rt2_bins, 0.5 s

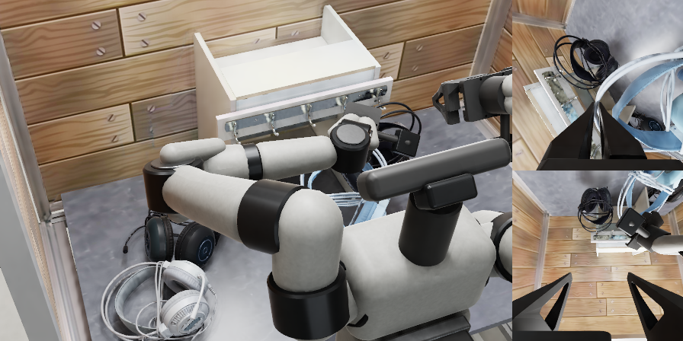R 278 -245 538, 80 2 -60, -1 100 1, 89. L 408 -140 358, 52 -35 -77, -60 49 -63, 8. Camera -433 366 1235, 67 -23 -71, -33 -94 0

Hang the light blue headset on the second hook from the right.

0 128 128 128 128 128 128 4 137 112 132 125 127 119 255
